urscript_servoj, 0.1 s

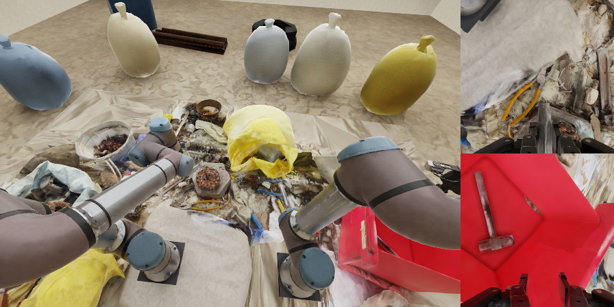R joints 16 -81 85 -71 -90 -98, 253 -681 389, -10 38 -92, -40 83 39, 38. L joints 70 -104 129 -114 -101 25, 355 253 259, -8 -17 -98, 68 71 -18, 20. Camera -117 4 1051, 62 4 -78, 9 -100 2
servoj([0.2786, -1.4198, 1.4877, -1.2377, -1.5658, -1.7147]) # right
rq_move(144) # right
servoj([1.2293, -1.8099, 2.2587, -1.9959, -1.7555, 0.4352]) # left
rq_move(197) # left

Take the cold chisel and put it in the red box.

servoj([0.3549, -1.5375, 1.5322, -1.0435, -1.4804, -1.5355]) # right
rq_move(116) # right
servoj([1.1056, -1.8275, 2.2182, -2.0074, -1.9518, 0.1204]) # left
rq_move(255) # left
